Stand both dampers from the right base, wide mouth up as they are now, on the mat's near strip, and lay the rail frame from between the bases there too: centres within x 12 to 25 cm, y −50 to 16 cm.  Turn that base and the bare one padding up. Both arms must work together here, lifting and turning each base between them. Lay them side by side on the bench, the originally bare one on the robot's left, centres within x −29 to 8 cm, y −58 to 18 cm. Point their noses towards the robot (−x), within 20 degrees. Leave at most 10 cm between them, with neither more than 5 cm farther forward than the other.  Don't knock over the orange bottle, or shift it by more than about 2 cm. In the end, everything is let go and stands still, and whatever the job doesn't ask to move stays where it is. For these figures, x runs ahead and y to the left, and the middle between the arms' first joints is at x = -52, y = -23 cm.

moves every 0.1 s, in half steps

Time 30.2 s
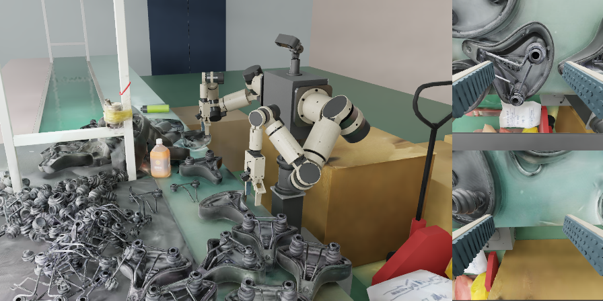C521 R468685804501600498469502595077e478649849 L522680586497600502464497593077e566645570

R504502495499504497500e501500503
R513510483495514490500e502500507
R521516472490528481500e506500513
R530520460487542472500e509498521
R534520449485552465500e511496523
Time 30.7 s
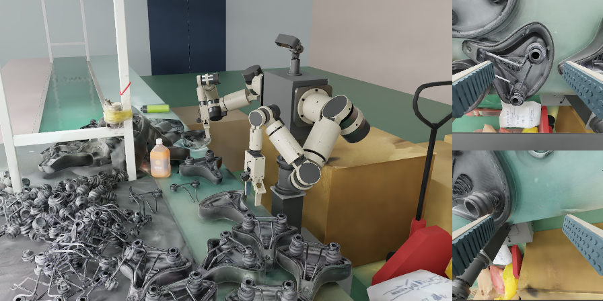C521 R473688795517598486497514599076e480649852 L522680586497600502464497593077e566645570

R532516442487560461500e513496524
R525510439488566457500e512496526
R512506438489570453500e514496526
R497502444491570454500e513496524
R488498451494564459500e513496524
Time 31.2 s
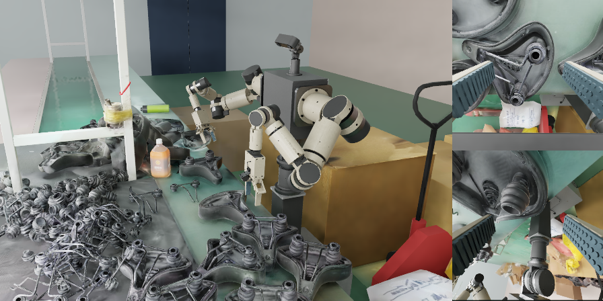C521 R477690777537582456564511576076e483648858 L522680586497600502464497593077e566645570

R480498461496554464500e510496519
R480498473497540473500e508496514
R486498486499524485500e505498508
R494502498500508494500e503500503
R500502500
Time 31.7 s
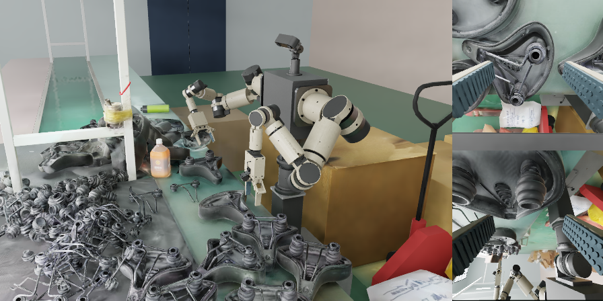C521 R473689772538574445583500556076e484647861 L522680586497600502464497593077e566645570

hold
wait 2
L496502505502502501500e499500502
L484508520504508501500e494502504
L471514538508514503500e490504511
L458520557513520505500e483506517
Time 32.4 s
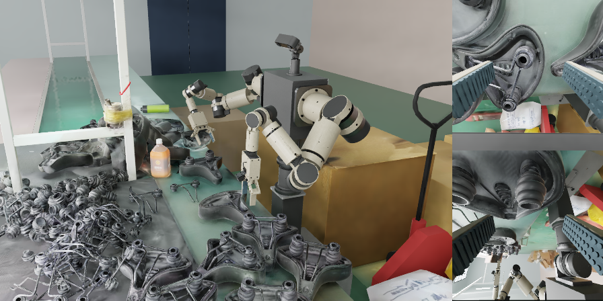C521 R473689772538574445582500557076e484647861 L517682593496600508472491596077e564645572

L448524572517524506500e479506522
L438528586518528509500e476506525
L431530600519534513500e474508531
L430532610518536515500e470508536
L427532618520536516500e468506540
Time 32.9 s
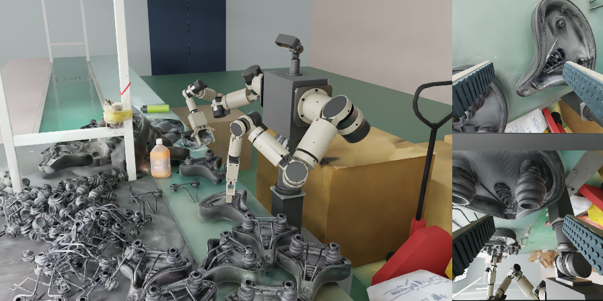C521 R473689772538574445582500557076e484647861 L498690620489595528505472596077e557647580

L425532624518538520500e467504543
L426530626514538524500e468504546
L428528627514538526500e469502548
L432526626513538528500e471502551
L434522621510536531500e473500550
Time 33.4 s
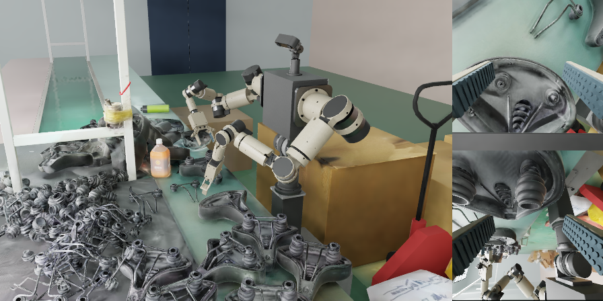C521 R473689772538574445582500557076e484647861 L478698653481587546543466583077e550648592

L439520614507532532500e473498550
L445516608505530534500e478498549
L450512601503530533500e478496549
L454508590501526532500e480494548
L460504581499522532500e485494541
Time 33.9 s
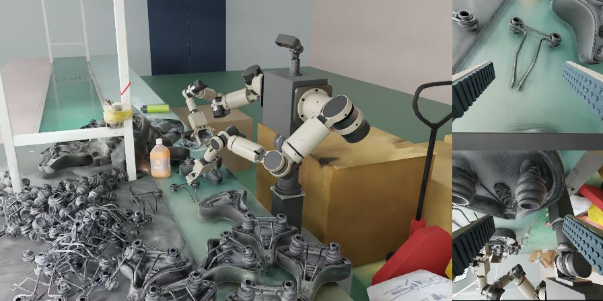C521 R473689772538574445582500557076e484647861 L461701684467575557576485563077e543648606

L466502569498520529500e486494538
L472500558497518525500e490494533
L479500546497514520500e492494527
L486498531498510516500e496496518
L492498516499506508500e497498508
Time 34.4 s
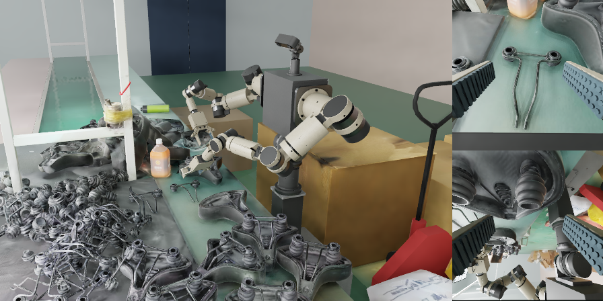C521 R473689772538574445582500557076e484647861 L455701697461569561585503552077e541646613

L498500506e498498506
hold
hold
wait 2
R503510499 L497512501
R506520496 L497524503
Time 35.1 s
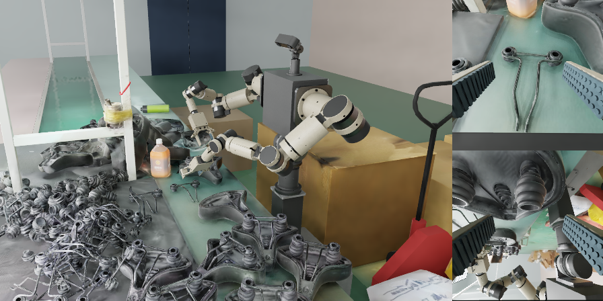C521 R474691772538574445583500556076e485648861 L455703697461569561586503552077e541647615

R506524496 L500526506
R503516497 L500518504e514532524
R505516498 L499518504e517536530
R506522496e508520495 L499524508
R507522494e509522493 L500526506
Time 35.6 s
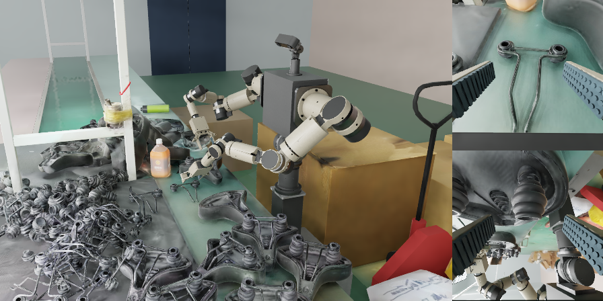C521 R475696771538575445583500556076e486651860 L454709698461569561586503552077e543652620

R504514495 L499518502
R503514497 L499518502e508514518
R504520495 L499524504e509514522
R504522495 L500526506
R504516495 L499518504
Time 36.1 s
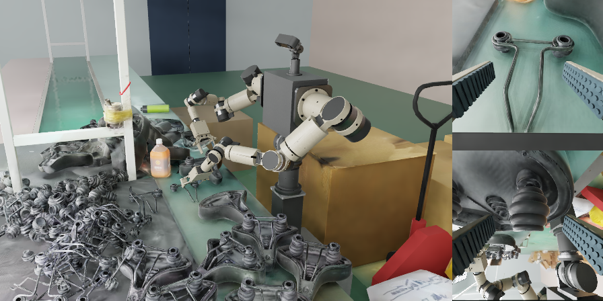C521 R476701770538574445583500556076e488653860 L454715699461569561586503552077e544654625

R504516495 L499518504
R504520495 L499526504
R504522495 L499526504
R503516497 L499518502
R503510499 L510512508
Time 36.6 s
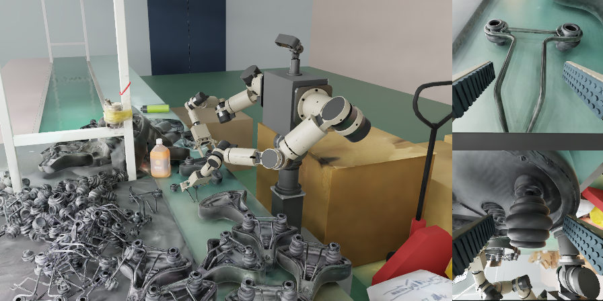C521 R477706769538574445583500556076e489655859 L454721700461569561586503552077e544653628

R501510496 L519510513
R501506498499500502460 L512508507500500500460
R500500500499500502460 L504502501500500500460
R500500500500500500460 L500500500500500500460
R500500500500500500460 L500500500500500500460
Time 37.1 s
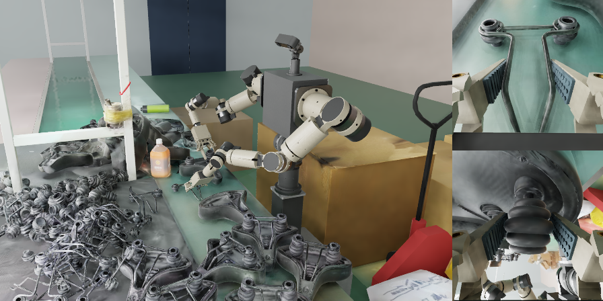C521 R477707768537574445583500556050e489655859 L456722701460569561585503552049e545656627

R500500500500500500460 L500500500500500500460
R500500500500500500460 L500502500500500500460
hold
R500472500 L500476500
R500446500 L500450500
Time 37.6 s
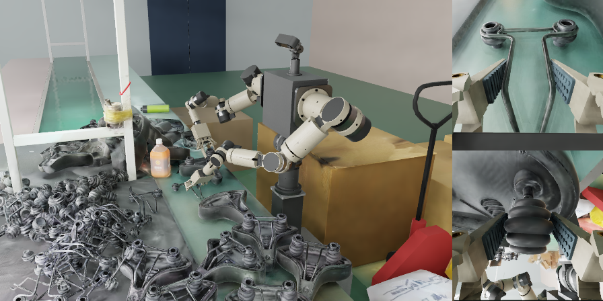C521 R477703768538574445583500556050e488654859 L456718701461569561585503552049e546656625

R498446495 L512442468498510506490
R497450490503500503490 L525442437494518511490
R498450482507500505490 L526444429494518511490
R499450474508500507490 L526444431494520511490e514502439
R500450470508498507490 L524444428494520511490e514496445
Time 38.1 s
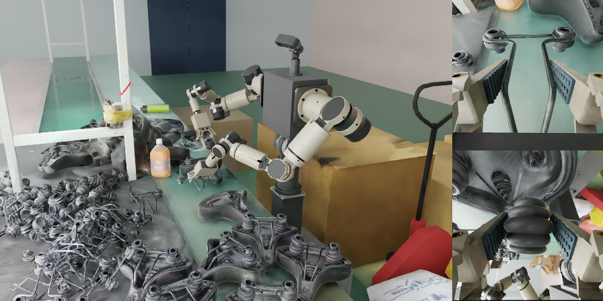C521 R477689764534579449583500556050e481649854 L463702685466569564593513536049e548656608

R500450470508498507490e467490450 L526442431496518511490
R500448472508500507490e468492443 L527444427494520511490
R501448468508500507490 L526444429494520511490
R498472482505500504490 L511466459495510507490
R500494496 L499492491
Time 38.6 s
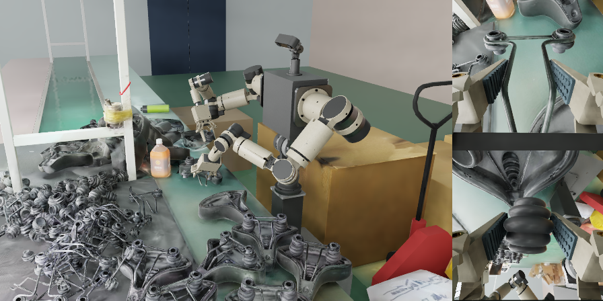C521 R477678758531584454583500556050e474644844 L469691670470569566595521521049e551652594

hold
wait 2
L482510468503486497490e506502489
L439538382507454488490e523500461
L406566274511422481490e539496434
L408572189513402483490e555492416
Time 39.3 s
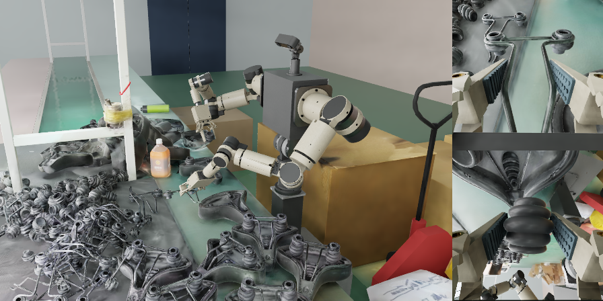C521 R477678758531584454583500556050e474644844 L453700634449569552578510562049e556651585

L440562154510400489490e560486418
L479542186508414495490e555484433
L503520294505446498490e536488460
L505506427502482501490e514496486
L502502490
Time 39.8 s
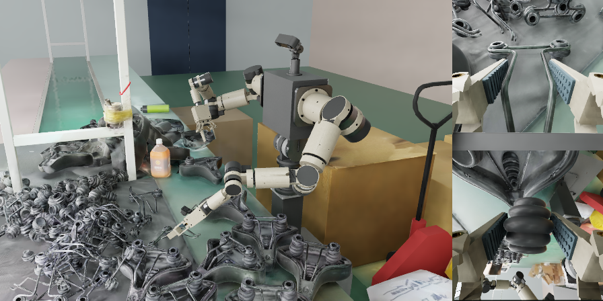C521 R477678758531584454583500556050e474644844 L448708579431568524535503594049e566648572

hold
hold
hold
R495500492498502499490e499502497
R477504470496512499490e500506489
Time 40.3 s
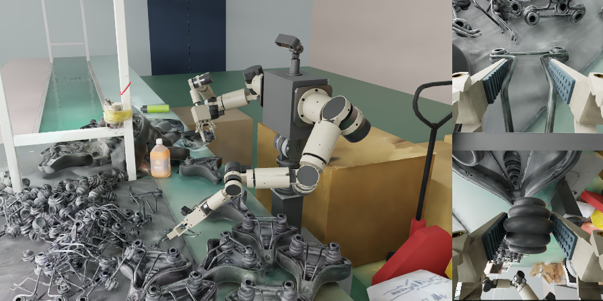C521 R475678756530583453584501554050e474645842 L448708579431568524535503594049e566648572

R454508445494526493490e498510478
R433514422491538490490e499514468
R412524408491548490490e500518460
R395534402492554488490e502522449
R383544401489556490490e504524442
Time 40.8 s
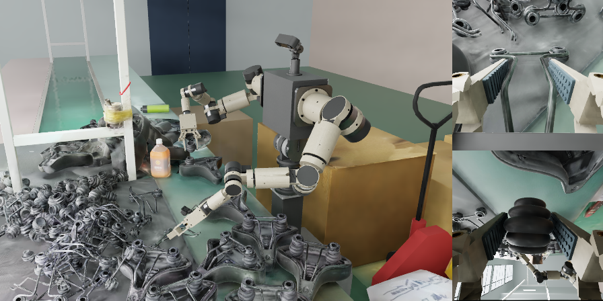C521 R454683735514577437598497518050e474649833 L448708579431568524535503594049e566648572

R377554410490558492490e509526441
R374562420491558495490e513526436
R379566428490554498490e516526433
R392568441490550503490e522526435
R407564451492544505490e523524438
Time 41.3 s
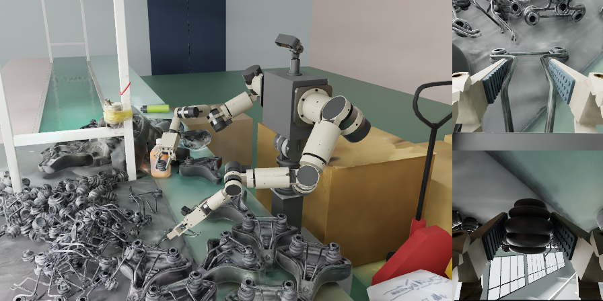C521 R416701712475568431592494461050e478656814 L448708579431568524535503594049e566648572

R425558460493536506490e525520439
R443550464494528511490e527518444
R460540464494520511490e527516450
R474532471495516509490e524512458
R489522472493510508490e522510470
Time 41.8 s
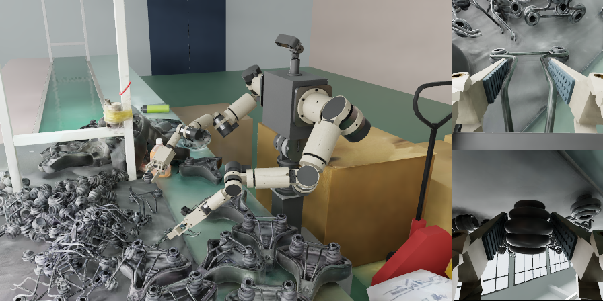C521 R403712702453560435581499441050e485660801 L448708579431568524535503594049e566648572

R497518480496504505490e515506476
R500510489e510502484
R500502496e504502495
hold
hold
